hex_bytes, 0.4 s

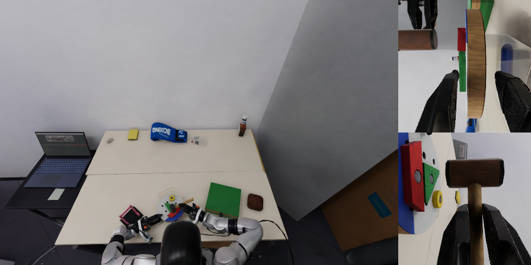R -92 883 320, -90 7 43, -5 -100 6, 13. L -202 960 292, 90 1 43, -1 100 0, 34. Camera 1023, 0 73 69, 100 0 0

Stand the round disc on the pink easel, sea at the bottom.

7FF8107FF8127E580FFFF80280E80C7E3802805FFF
